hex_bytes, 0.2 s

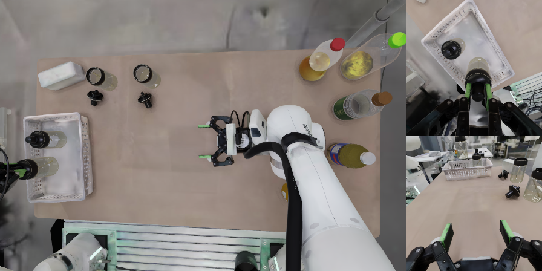R -117 774 -9, -97 24 -3, -4 0 100, 82. L -599 615 -84, 0 100 0, 85 0 -53, 22. Camera 852, -14 99 1, 99 14 0

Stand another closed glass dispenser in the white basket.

8008008008008008000006FF6CA84D7EB7F676BFFF
